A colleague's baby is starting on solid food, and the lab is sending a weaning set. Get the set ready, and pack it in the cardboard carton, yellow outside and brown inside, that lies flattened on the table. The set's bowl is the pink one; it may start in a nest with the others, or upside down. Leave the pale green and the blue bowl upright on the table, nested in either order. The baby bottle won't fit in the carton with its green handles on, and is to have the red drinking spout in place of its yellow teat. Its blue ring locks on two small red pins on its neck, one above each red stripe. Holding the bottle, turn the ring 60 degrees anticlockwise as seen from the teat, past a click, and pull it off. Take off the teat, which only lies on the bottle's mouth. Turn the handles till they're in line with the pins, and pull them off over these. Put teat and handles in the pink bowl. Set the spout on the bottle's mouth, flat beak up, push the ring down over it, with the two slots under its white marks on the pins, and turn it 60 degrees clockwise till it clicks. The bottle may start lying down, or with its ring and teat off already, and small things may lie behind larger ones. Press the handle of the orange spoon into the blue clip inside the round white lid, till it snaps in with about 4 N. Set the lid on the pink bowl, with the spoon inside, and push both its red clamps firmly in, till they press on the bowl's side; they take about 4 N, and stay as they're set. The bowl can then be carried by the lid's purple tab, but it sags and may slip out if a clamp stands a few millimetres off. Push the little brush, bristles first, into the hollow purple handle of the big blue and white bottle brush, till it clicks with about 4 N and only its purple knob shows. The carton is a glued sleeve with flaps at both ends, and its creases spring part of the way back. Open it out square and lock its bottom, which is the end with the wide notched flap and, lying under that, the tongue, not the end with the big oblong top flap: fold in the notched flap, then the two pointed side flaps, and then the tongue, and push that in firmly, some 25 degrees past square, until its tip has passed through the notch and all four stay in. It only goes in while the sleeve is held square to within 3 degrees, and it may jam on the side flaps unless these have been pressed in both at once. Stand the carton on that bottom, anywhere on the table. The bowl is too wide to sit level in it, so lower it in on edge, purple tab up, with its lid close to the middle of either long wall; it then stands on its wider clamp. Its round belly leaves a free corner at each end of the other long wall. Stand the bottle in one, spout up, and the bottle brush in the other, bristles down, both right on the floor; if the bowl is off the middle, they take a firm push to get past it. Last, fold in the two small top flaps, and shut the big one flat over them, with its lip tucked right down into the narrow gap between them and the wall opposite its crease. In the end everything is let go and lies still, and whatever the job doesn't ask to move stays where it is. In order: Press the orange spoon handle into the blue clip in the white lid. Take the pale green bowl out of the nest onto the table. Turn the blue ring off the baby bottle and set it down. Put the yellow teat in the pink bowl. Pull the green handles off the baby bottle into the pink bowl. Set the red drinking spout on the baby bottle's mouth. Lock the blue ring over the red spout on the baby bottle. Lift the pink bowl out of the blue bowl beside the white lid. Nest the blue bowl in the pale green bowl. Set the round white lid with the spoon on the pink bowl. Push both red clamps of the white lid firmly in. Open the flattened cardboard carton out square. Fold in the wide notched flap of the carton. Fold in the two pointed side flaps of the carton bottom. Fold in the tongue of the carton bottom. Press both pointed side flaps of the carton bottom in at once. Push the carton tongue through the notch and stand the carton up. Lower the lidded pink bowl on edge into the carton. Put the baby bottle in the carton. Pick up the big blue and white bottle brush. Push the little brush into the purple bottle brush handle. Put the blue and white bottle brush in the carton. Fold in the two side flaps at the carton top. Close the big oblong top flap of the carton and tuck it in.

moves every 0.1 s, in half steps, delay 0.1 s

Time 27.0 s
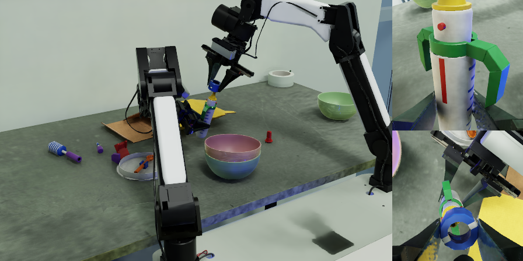C523 R512601567459591498424468557032 L507628571584540536530521407033

R503508497
R502504500
hold
hold
